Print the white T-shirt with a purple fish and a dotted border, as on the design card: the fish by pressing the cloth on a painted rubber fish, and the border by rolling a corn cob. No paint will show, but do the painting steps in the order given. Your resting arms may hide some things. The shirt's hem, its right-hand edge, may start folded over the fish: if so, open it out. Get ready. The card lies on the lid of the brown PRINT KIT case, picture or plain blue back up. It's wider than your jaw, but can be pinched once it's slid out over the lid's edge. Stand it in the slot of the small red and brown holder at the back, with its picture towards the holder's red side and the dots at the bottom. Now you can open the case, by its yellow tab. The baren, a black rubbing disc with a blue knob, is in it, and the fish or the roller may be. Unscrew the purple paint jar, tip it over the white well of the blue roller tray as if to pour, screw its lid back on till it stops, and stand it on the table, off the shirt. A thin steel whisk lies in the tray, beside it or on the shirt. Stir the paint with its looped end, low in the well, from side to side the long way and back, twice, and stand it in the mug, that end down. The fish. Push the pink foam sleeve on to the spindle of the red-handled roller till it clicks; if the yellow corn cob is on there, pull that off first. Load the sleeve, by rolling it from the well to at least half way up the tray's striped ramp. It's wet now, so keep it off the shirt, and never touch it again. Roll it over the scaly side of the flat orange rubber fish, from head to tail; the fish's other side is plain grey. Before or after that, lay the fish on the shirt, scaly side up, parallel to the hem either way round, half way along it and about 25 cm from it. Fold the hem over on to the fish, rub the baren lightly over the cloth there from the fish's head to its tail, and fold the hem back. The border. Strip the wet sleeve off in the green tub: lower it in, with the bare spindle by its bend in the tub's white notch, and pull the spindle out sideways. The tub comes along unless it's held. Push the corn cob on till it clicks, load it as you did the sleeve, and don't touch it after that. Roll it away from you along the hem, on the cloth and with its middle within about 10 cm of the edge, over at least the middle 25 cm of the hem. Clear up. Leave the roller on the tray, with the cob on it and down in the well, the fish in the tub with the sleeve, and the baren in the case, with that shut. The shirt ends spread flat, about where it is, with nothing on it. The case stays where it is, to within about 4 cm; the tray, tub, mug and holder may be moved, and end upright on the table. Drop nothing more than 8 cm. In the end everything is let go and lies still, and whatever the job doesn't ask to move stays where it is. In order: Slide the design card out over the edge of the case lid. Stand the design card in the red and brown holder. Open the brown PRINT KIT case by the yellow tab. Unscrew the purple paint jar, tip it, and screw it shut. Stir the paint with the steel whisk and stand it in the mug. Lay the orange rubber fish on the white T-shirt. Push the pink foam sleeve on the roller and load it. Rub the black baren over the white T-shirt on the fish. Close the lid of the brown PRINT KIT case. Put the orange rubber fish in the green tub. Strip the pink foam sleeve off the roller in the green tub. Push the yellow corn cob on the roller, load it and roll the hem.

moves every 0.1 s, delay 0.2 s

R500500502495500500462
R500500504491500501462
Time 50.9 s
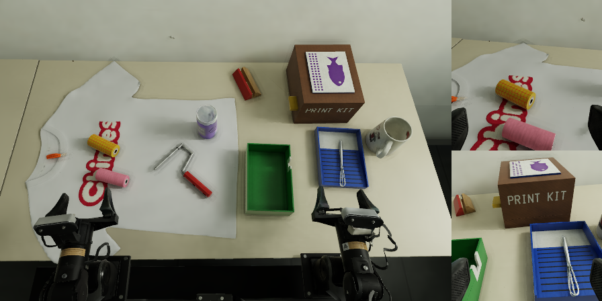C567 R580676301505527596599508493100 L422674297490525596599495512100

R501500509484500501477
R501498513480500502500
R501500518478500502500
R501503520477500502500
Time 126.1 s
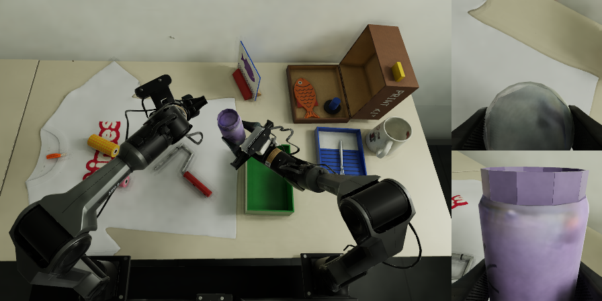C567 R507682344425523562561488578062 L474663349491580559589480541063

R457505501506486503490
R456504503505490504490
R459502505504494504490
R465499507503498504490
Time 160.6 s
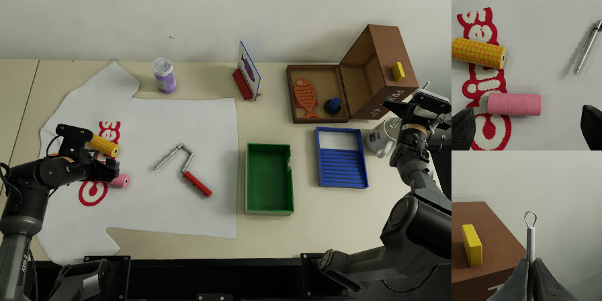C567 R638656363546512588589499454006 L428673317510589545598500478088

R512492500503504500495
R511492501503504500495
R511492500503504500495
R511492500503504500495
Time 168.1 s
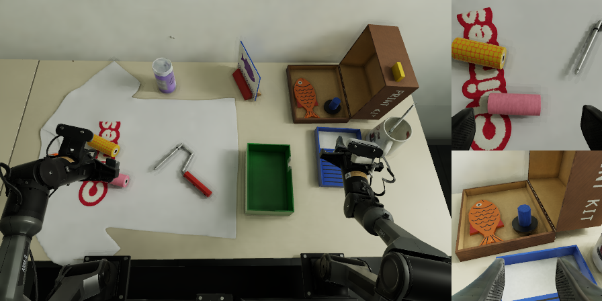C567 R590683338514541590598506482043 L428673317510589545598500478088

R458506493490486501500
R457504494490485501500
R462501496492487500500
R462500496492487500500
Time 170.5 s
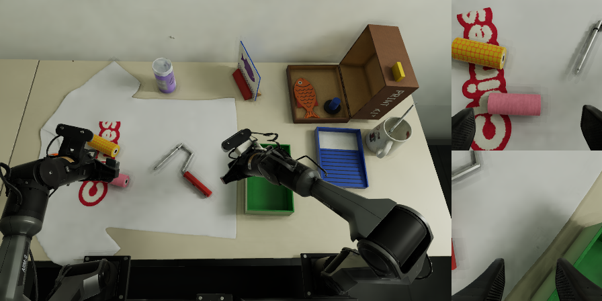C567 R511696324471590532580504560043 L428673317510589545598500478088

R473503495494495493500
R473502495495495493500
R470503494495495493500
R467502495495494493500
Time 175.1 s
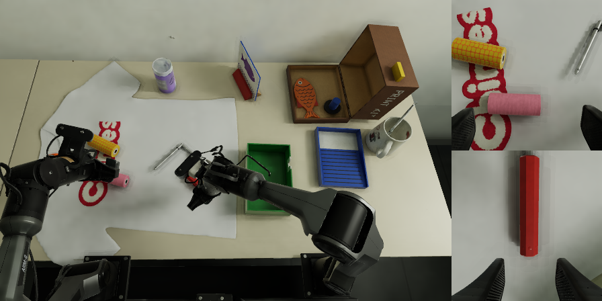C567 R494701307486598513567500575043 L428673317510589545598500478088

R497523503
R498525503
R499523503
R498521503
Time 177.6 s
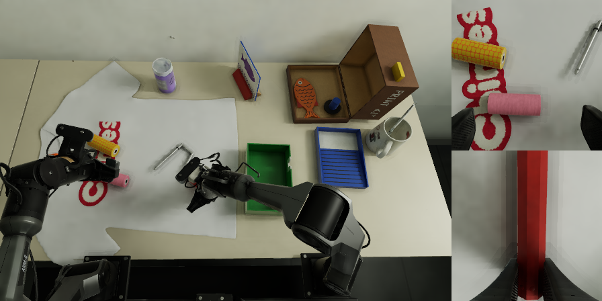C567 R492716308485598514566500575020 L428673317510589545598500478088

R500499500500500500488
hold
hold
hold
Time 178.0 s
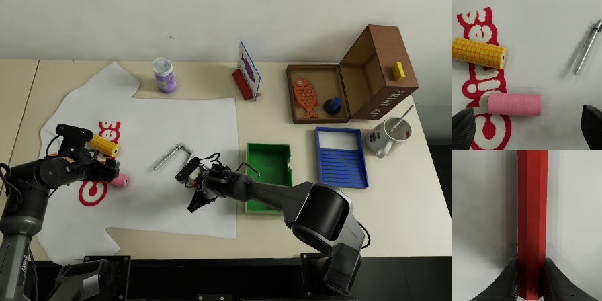C567 R492716308485598514566500575020 L428673317510589545598500478088

hold
R500487501
R501475501
R502468510500504501490
R501465518501508502490
R502473528501514502490
R504482532501519502490
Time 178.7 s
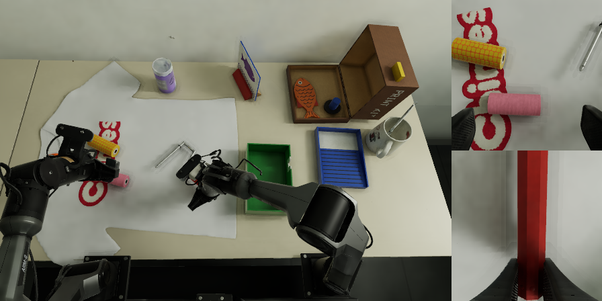C567 R494710311487598513569500573020 L428673317510589545598500478088

R506490536501522502490
R508497538501522501490
R509500540501522500490
R510500541501522499490
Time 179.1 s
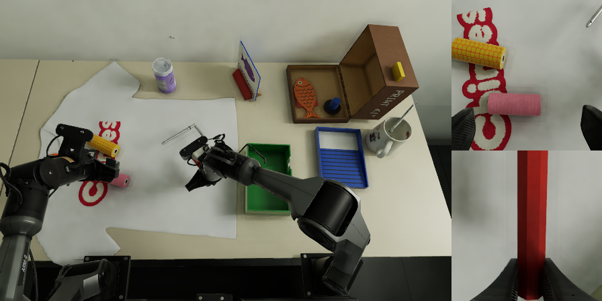C567 R495706321488598515584501555020 L428673317510589545598500478088

R508501537501521499490
R507501533501520500490
R505501521502513500490
R503506514502507500490
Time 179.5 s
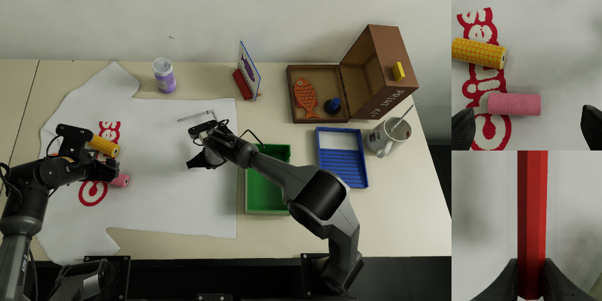C567 R498707333493598517595501532020 L428673317510589545598500478088

R501510510
R499511510
R498510510
R498506509
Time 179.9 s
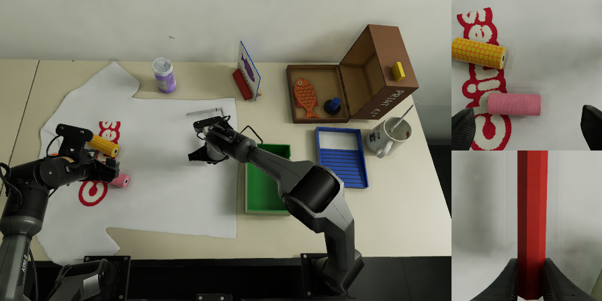C567 R499711336495598517597500525020 L428673317510589545598500478088

R498504508503499500490
R498505506
R498506505
R498506505
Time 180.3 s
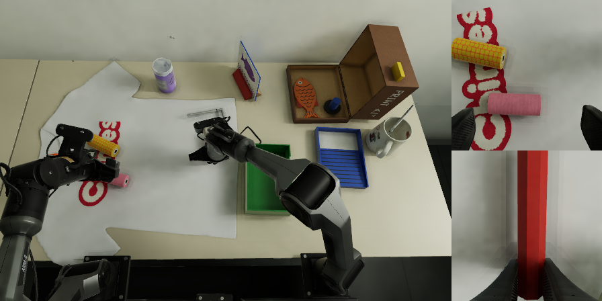C567 R499714337496598517597500525020 L428673317510589545598500478088

R498505505
R499503504
R500502503
R500502502
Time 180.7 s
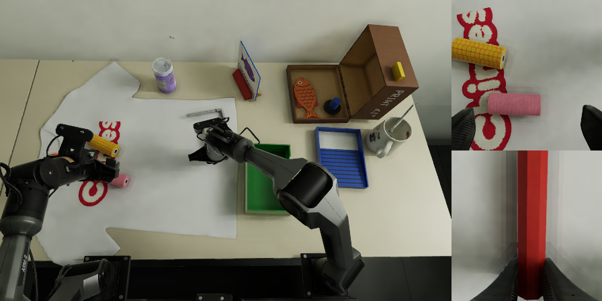C567 R499715338495598518597501526020 L428673317510589545598500478088

R500502502
hold
hold
hold
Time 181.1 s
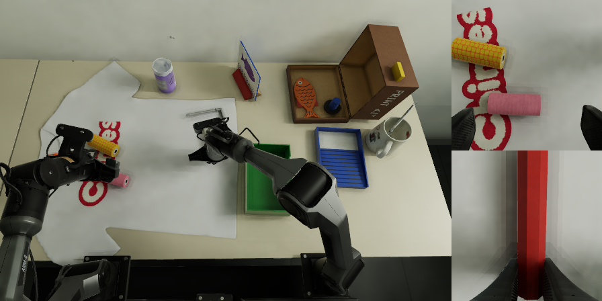C567 R499715338495598519597500526020 L428673317510589545598500478088

hold
hold
R500499499500500501522
R500500499500500501522
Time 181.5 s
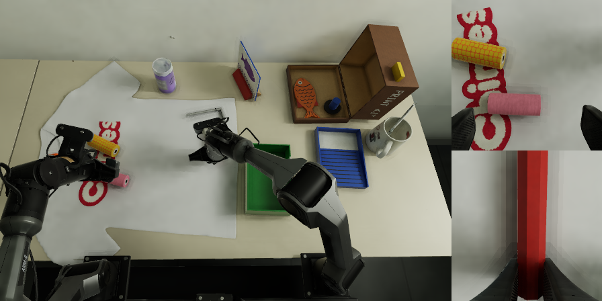C567 R499716338495598519597500526020 L428673317510589545598500478088

R500499499500500500515
R500498500
R500498500
hold
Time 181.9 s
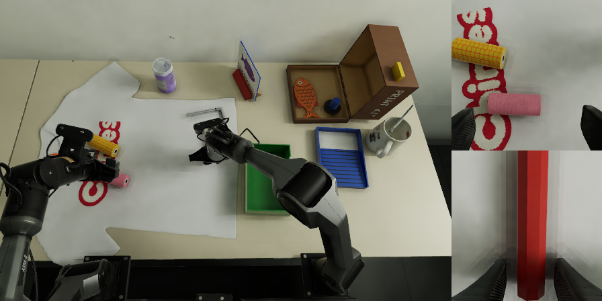C567 R499716338495598519597500526041 L428673317510589545598500478088

hold
R500485497
R501471495
R508456497
R514448500501501501500
R524456506502501501500
R532468512503502501500
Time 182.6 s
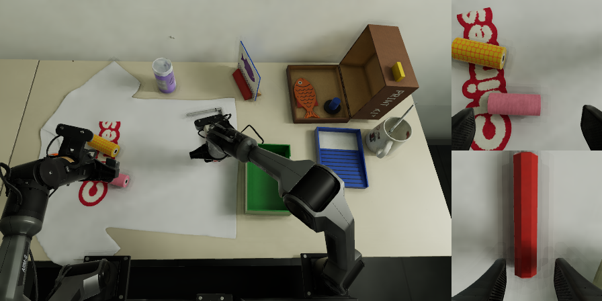C567 R502703338495598521597499526041 L428673317510589545598500478088

R537478516503502501500
R528490510
R528494511502500500500
R531495513502500501500
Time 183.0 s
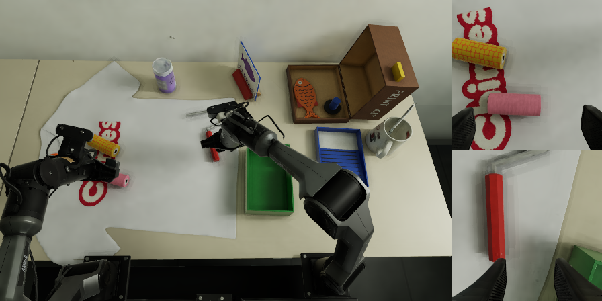C567 R511695342495597524597500523041 L428673317510589545598500478088

R537494517503501501500
R527495514503501502500
R527496514503501502500
R530497515504501502500
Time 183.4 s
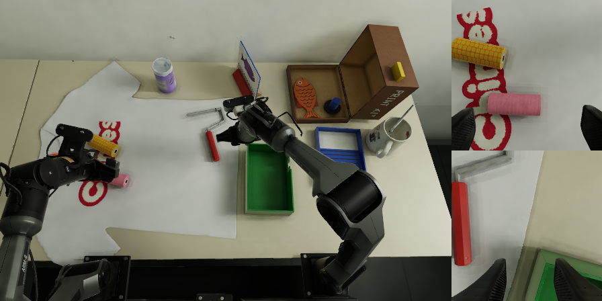C567 R522693347495596527598499522041 L428673317510589545598500478088

R536498518505502502500
R527498514504501502500
R526499514504501502500
R529499515504501502500
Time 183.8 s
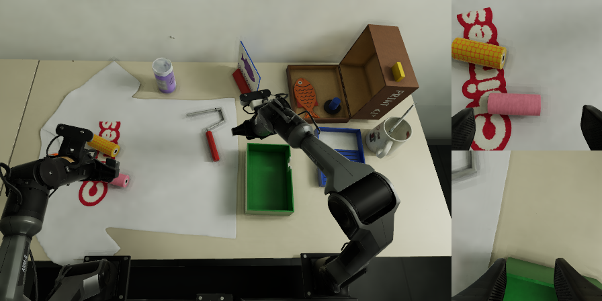C567 R533692352495595531598498520041 L428673317510589545598500478088

R536499519505501502500
R527499514504501502500
R527500514504501502500
R529501516504501502500
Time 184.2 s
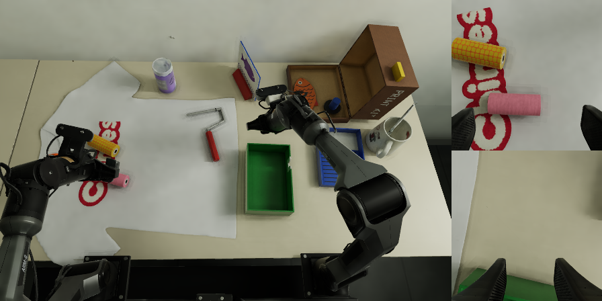C567 R543692357495594534598498518041 L428673317510589545598500478088

R536501519505502502500
R527501514504501502500
R527503514504501502500
R529505516504501502500
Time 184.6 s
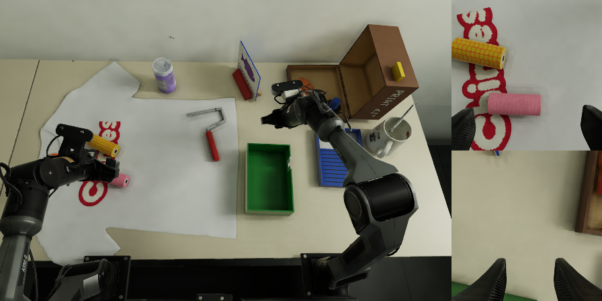C567 R553692362495592538599499517041 L428673317510589545598500478088

R536506519505502502500
R527507515503502502500
R527511515503501501500
R528513516503501501500
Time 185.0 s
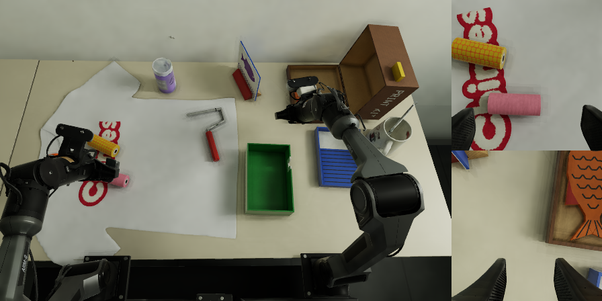C567 R564693367494590543599499515041 L428673317510589545598500478088

R531513518504501501500
R527511516503501502500
R522509515503501502500
R517507514504501502500
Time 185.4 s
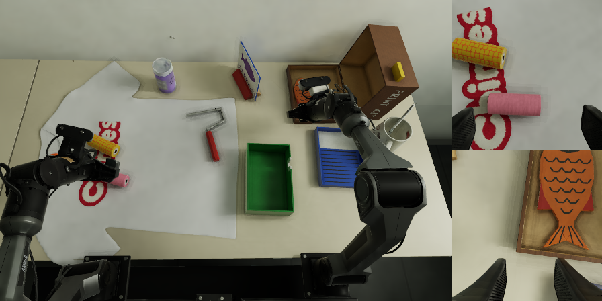C567 R573697370494590544599500514041 L428673317510589545598500478088

R515506513504501501500
R513505512503501501500
R511505510503501501500
R509504510503501501500
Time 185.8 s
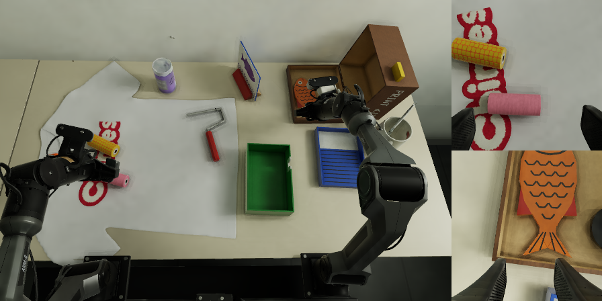C567 R577699372493589546599500514041 L428673317510589545598500478088

R509504509503501501500
R509504509
R509504509
R507503508
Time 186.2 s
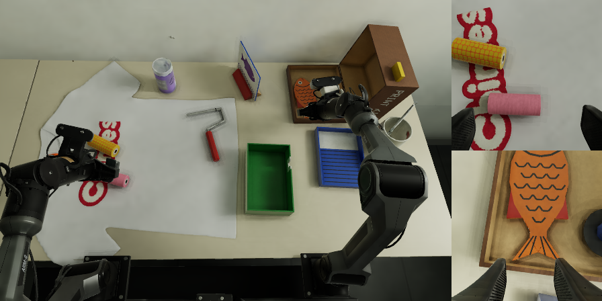C567 R580700374493588547599501514041 L428673317510589545598500478088

R505502507
R503501506
R502500505
R502500505
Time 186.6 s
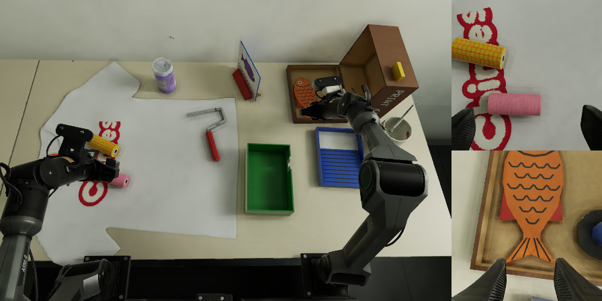C567 R581701374493588547599501514041 L428673317510589545598500478088

R502500505
R502500505
R501500503
hold
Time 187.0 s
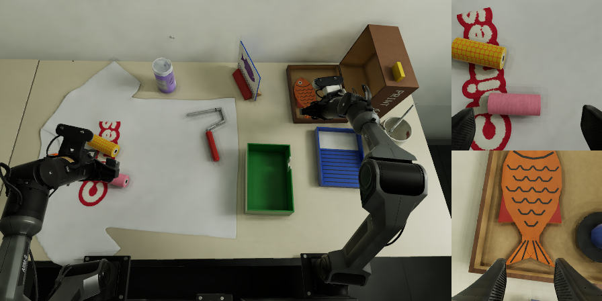C567 R582701375493587548599501513041 L428673317510589545598500478088

hold
hold
R499511505500501500500
R498520509
R498521509500502500500
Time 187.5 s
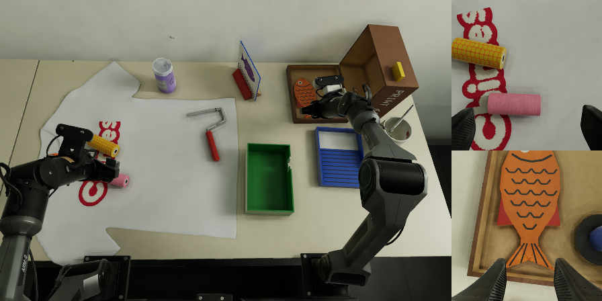C567 R582701376493587549599501513041 L428673317510589545598500478088

R496519508
R496515508
R496513508
R496510506
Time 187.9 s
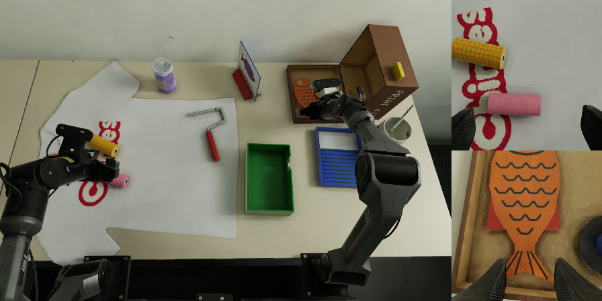C567 R583709379494587548599501511041 L428673317510589545598500478088

R495508505
R495507504
R495507504
R495507504
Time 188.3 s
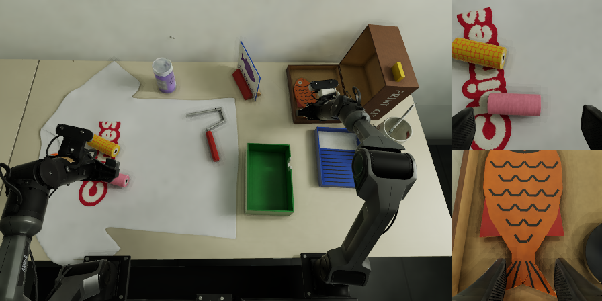C567 R582712381494587548599500511041 L428673317510589545598500478088

R495507504
R495505504
R496503502
R496501501
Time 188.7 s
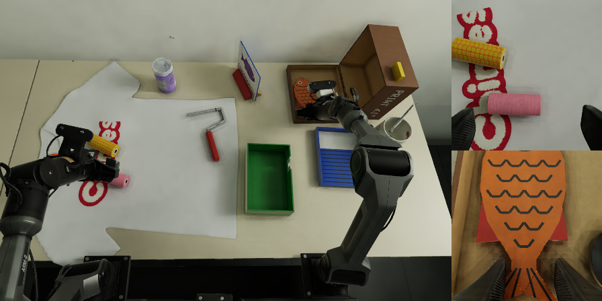C567 R582715382494587549599501510041 L428673317510589545598500478088

R496501500
R496500500
R496500500
R497500500
R498500500
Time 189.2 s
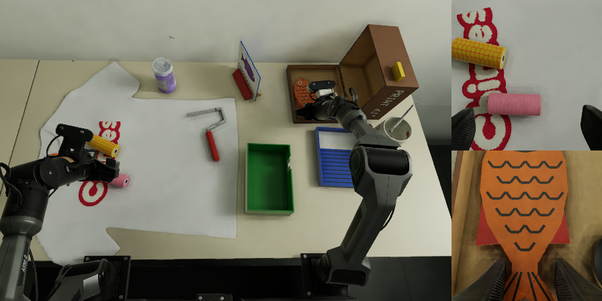C567 R582715382494587549599501510041 L428673317510589545598500478088

hold
R500500500500501500470
R500500500500501500470
R500500500500500500483
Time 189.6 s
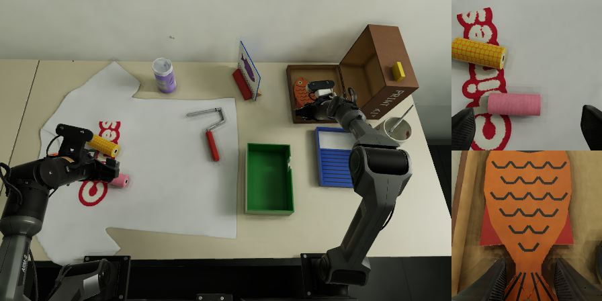C567 R581715382494587549599501511028 L428673317510589545598500478088

R500504496499500500492
R500504496499500500492
R500504496499500500492
R500504496
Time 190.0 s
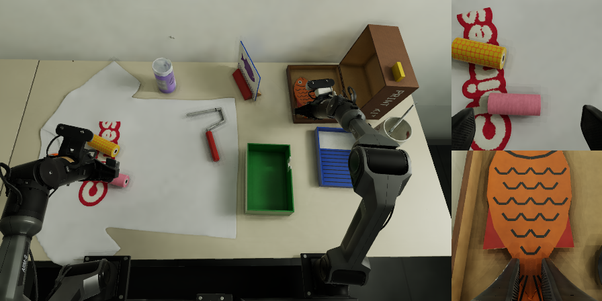C567 R581714383494586550599501511019 L428673317510589545598500478088

R500504496
R500503497
R500503497
R500503497
R500503497
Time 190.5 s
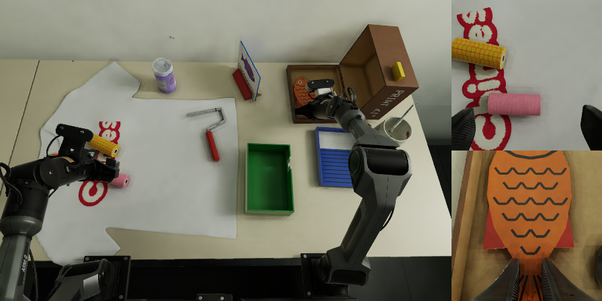C567 R581714383494586551599501510019 L428673317510589545598500478088

R500503497
R500503497
R500503497
R500502497
R500503497
R500503498
R500502498
R500502499
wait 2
R500491499
R500481499
R500468499
R501456502
R501458504
R500464506503499499490
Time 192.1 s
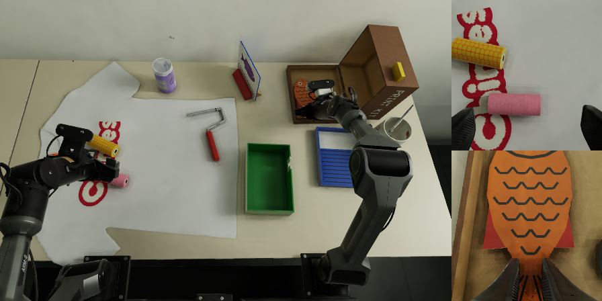C567 R581712381494588547600502510020 L428673317510589545598500478088

R500472507504500499490
R501476508505500499490
R500476508505500499490
R500476508505499499490
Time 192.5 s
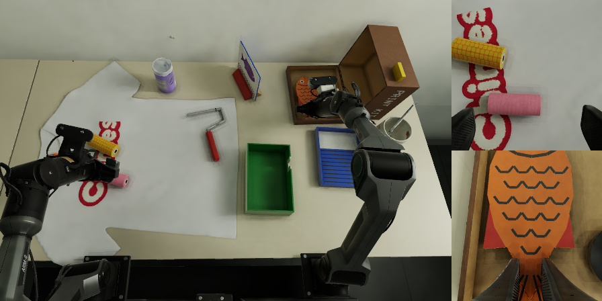C567 R581709380494589546600502509019 L428673317510589545598500478088

R500478509505500499490
R501482514507500499490
R501488512506501500490
R501494508504501500490
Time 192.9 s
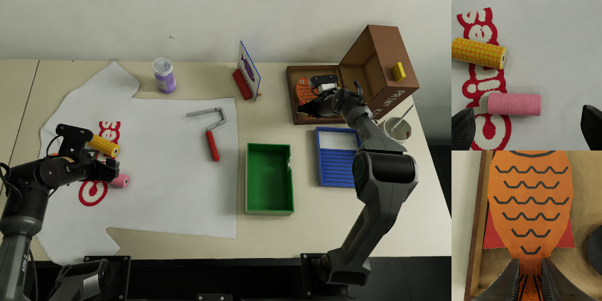C567 R581705380494589546599502511019 L428673317510589545598500478088

R500497505
R500499503
hold
hold
